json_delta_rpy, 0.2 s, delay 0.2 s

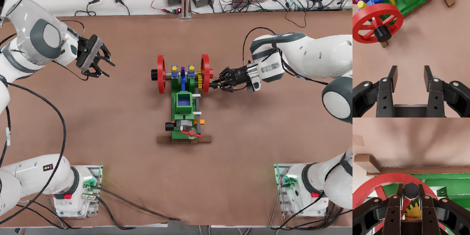R 459 -145 82, -3 82 -57, -100 -1 3, 24. L 423 320 300, -1 -42 -91, -86 47 -21, 43. Camera -47 30 1042, 33 2 -94, -1 -100 -3

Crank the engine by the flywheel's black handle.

{"right": {"position": {"x": -1.1, "y": 0.1, "z": 5.4}, "rotation": {"roll": 0.2, "pitch": 0.1, "yaw": 0.0}, "grip": 0.00}}
